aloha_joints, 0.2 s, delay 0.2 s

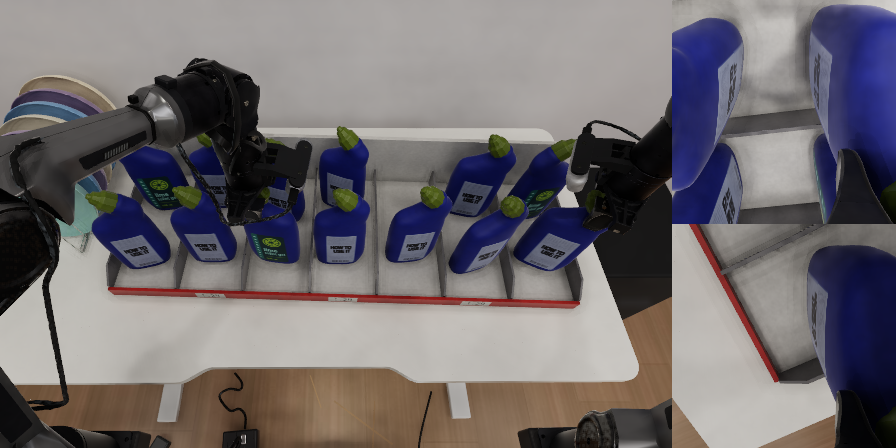R joints -19 102 -71 3 61 -86, 325 -405 207, 0 0 -100, 91 -42 0, 34. L joints -29 112 -86 1 68 67, 342 120 205, 0 0 -100, -99 13 1, 34. Camera 1 4 725, 51 -1 -86, -1 -100 1
[-0.508, 1.947, -1.502, 0.022, 1.179, 1.177, 0.34, -0.325, 1.788, -1.241, 0.049, 1.057, -1.494, 0.34]

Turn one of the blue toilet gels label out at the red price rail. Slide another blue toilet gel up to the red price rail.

[-0.519, 1.933, -1.478, 0.014, 1.180, 1.141, 0.00, -0.329, 1.716, -1.138, 0.059, 1.017, -0.774, 0.00]
